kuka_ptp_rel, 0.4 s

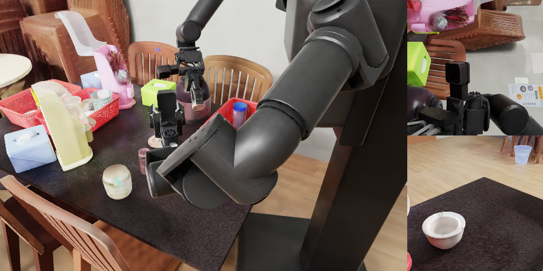R joints 77 -131 -40 -95 -120 40 38, 317 -143 196, -30 79 -54, 24 -48 -84, 43. L joints 121 128 74 -98 55 -37 -10, 393 5 259, 31 -95 0, -95 -31 0, 64. Camera 169 759 700, 12 -81 -57, -99 -14 0

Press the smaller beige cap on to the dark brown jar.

R: PTP_REL {A1 4.61, A2 -6.75, A3 -2.78, A4 11.61, A5 -1.21, A6 2.26, A7 15.02}
R: GRIP(30.5)
L: GRIP(63.7)
